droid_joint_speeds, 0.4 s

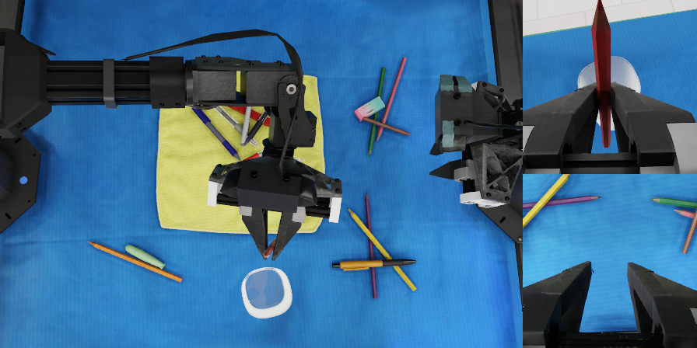R joints 1 -42 52 0 58 5, 0 -253 166, 0 37 -93, 100 -8 -3, 25. L joints 5 30 -22 -53 92 107, -126 -16 212, -81 7 -58, 13 99 -7, 5. Camera -162 4 791, 22 -1 -98, 1 -100 2

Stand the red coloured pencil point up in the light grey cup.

[0.00, 0.00, 0.00, 0.00, 0.00, 0.00, 0.61, -0.23, -0.06, 0.09, -0.04, -0.21, -0.11, 1.00]
